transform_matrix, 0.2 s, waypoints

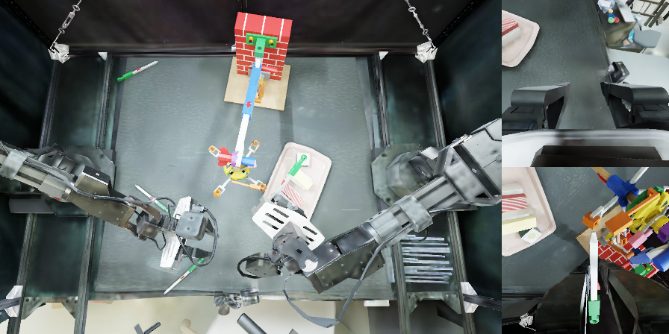R -81 -74 242, 60 18 -78, 41 76 50, 6. L -176 70 158, -30 -72 -63, -95 18 25, 33. Camera -165 -10 877, 23 -1 -97, -1 -100 1
right matrix: -0.684 0.411 0.603 -0.081 0.619 0.764 0.182 -0.074 -0.386 0.498 -0.777 0.242; gripper: 0.006
left matrix: 0.065 -0.953 -0.297 -0.176 -0.671 0.179 -0.719 0.070 0.738 0.246 -0.628 0.158; gripper: 0.033

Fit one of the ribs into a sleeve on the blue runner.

right matrix: -0.690 0.082 0.719 -0.036 0.454 0.823 0.341 -0.080 -0.564 0.562 -0.605 0.282; gripper: 0.000
left matrix: 0.093 -0.995 0.033 -0.116 -0.585 -0.081 -0.807 0.049 0.806 0.056 -0.590 0.238
